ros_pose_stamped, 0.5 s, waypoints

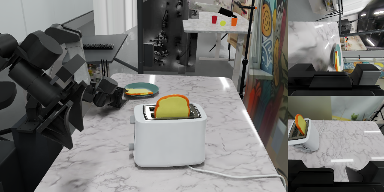R 333 -219 212, 71 0 -70, -1 -100 -1, 74. L 348 428 37, 20 95 -23, 19 19 96, 45. Camera 557 -775 561, -9 91 -40, 99 10 0
right_pose: {position: {x: 0.3332, y: -0.2192, z: 0.2117}, orientation: {x: -0.923, y: 0.004, z: -0.386, w: 0.003}}
right_gripper: {position: 0.0740}
left_pose: {position: {x: 0.3480, y: 0.4281, z: 0.0371}, orientation: {x: 0.139, y: 0.771, z: 0.621, w: 0.017}}
left_gripper: {position: 0.0449}

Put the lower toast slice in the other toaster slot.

right_pose: {position: {x: 0.3332, y: -0.2192, z: 0.2117}, orientation: {x: -0.923, y: 0.004, z: -0.385, w: 0.003}}
left_pose: {position: {x: 0.3652, y: 0.4628, z: 0.0395}, orientation: {x: 0.137, y: 0.767, z: 0.626, w: 0.024}}
left_gripper: {position: 0.0450}
